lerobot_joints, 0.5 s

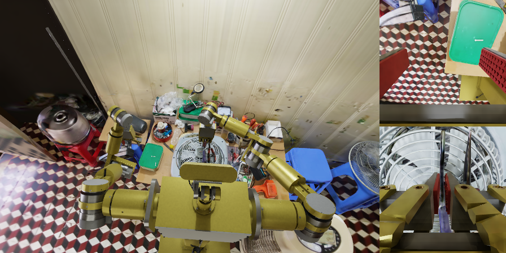R joints -27 115 -160 47 55 -94 -112, 468 -19 196, -6 3 -100, -4 -100 -3, 6. L joints -123 -84 107 -117 -24 143 -32, 419 431 228, 4 0 -100, 0 -100 0, 83. Camera -167 38 1352, 55 3 -83, 7 -100 0
{"right_j1.pos": -26.8, "right_j2.pos": 114.5, "right_j3.pos": -159.8, "right_j4.pos": 47.3, "right_j5.pos": 54.7, "right_j6.pos": -94.1, "right_j7.pos": -112.1, "right_grip.pos": 8, "left_j1.pos": -122.8, "left_j2.pos": -84.0, "left_j3.pos": 107.4, "left_j4.pos": -117.1, "left_j5.pos": -24.0, "left_j6.pos": 143.0, "left_j7.pos": -32.3, "left_grip.pos": 100}

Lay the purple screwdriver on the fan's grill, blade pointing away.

{"right_j1.pos": -26.0, "right_j2.pos": 114.7, "right_j3.pos": -163.2, "right_j4.pos": 44.8, "right_j5.pos": 57.4, "right_j6.pos": -91.4, "right_j7.pos": -111.9, "right_grip.pos": 0, "left_j1.pos": -122.8, "left_j2.pos": -84.0, "left_j3.pos": 107.4, "left_j4.pos": -117.1, "left_j5.pos": -24.0, "left_j6.pos": 143.0, "left_j7.pos": -32.3, "left_grip.pos": 100}
